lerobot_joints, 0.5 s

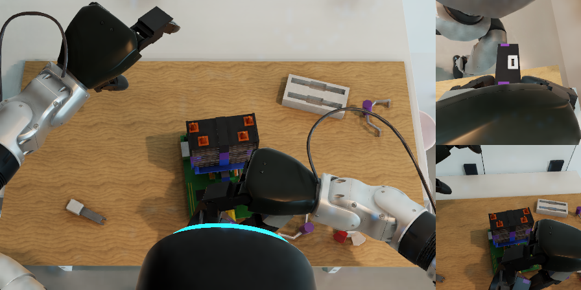R joints -39 -55 63 -10 -12 -32 -9, 180 11 154, -47 55 -70, 11 82 57, 31, tips -31 65 135, -30 102 127, -56 40 57. L joints -55 69 -62 7 11 -11 22, 379 128 224, 41 -39 -82, 56 -61 57, 88, tips 13 32 132, 10 136 135, 43 42 57. Camera 0 0 859, 38 4 -92, 9 -100 -1
{"right_j1.pos": -38.6, "right_j2.pos": -55.0, "right_j3.pos": 63.0, "right_j4.pos": -10.0, "right_j5.pos": -11.7, "right_j6.pos": -31.9, "right_j7.pos": -9.4, "right_grip.pos": 32, "right_thumb_x.pos": -30.5, "right_thumb_y.pos": 64.7, "right_thumb_z.pos": 135.4, "right_index_x.pos": -29.9, "right_index_y.pos": 102.2, "right_index_z.pos": 127.2, "right_middle_x.pos": -56.3, "right_middle_y.pos": 40.4, "right_middle_z.pos": 56.9, "left_j1.pos": -55.4, "left_j2.pos": 69.4, "left_j3.pos": -62.2, "left_j4.pos": 7.5, "left_j5.pos": 11.3, "left_j6.pos": -11.0, "left_j7.pos": 22.4, "left_grip.pos": 93, "left_thumb_x.pos": 13.2, "left_thumb_y.pos": 32.1, "left_thumb_z.pos": 132.0, "left_index_x.pos": 10.2, "left_index_y.pos": 136.3, "left_index_z.pos": 135.3, "left_middle_x.pos": 43.5, "left_middle_y.pos": 42.1, "left_middle_z.pos": 57.1}

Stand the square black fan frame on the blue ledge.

{"right_j1.pos": -44.6, "right_j2.pos": -56.6, "right_j3.pos": 64.2, "right_j4.pos": -13.7, "right_j5.pos": 1.4, "right_j6.pos": -20.8, "right_j7.pos": 3.8, "right_grip.pos": 0, "right_thumb_x.pos": -30.5, "right_thumb_y.pos": 64.8, "right_thumb_z.pos": 135.4, "right_index_x.pos": -30.0, "right_index_y.pos": 102.4, "right_index_z.pos": 127.2, "right_middle_x.pos": -56.3, "right_middle_y.pos": 40.4, "right_middle_z.pos": 56.8, "left_j1.pos": -55.5, "left_j2.pos": 69.4, "left_j3.pos": -62.1, "left_j4.pos": 7.5, "left_j5.pos": 11.4, "left_j6.pos": -11.0, "left_j7.pos": 22.4, "left_grip.pos": 98, "left_thumb_x.pos": 13.0, "left_thumb_y.pos": 32.6, "left_thumb_z.pos": 132.1, "left_index_x.pos": 10.1, "left_index_y.pos": 135.7, "left_index_z.pos": 135.4, "left_middle_x.pos": 43.5, "left_middle_y.pos": 42.1, "left_middle_z.pos": 57.0}
